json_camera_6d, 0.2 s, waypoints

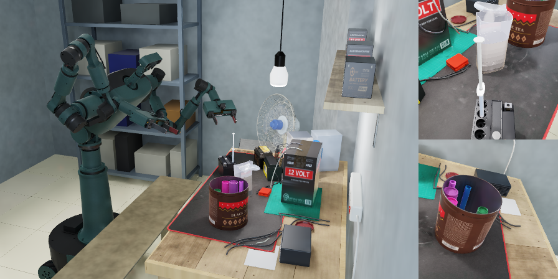R -156 -34 1571, 83 43 -35, -38 -1 -92, 86. L 78 -88 1927, 25 63 -74, -96 9 -25, 86. Camera 832, 0 -94 -34
{"right": {"position": [-0.156, -0.034, 1.571], "rotation": [0.402, -0.902, -0.155, -0.383, -0.012, -0.924], "gripper": 0.086}, "left": {"position": [0.078, -0.088, 1.927], "rotation": [0.097, -0.772, -0.629, -0.963, 0.086, -0.254], "gripper": 0.086}}

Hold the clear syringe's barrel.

{"right": {"position": [-0.111, -0.039, 1.611], "rotation": [0.350, -0.921, -0.172, -0.268, 0.078, -0.960], "gripper": 0.086}, "left": {"position": [0.078, -0.088, 1.927], "rotation": [0.097, -0.771, -0.629, -0.964, 0.085, -0.253], "gripper": 0.086}}
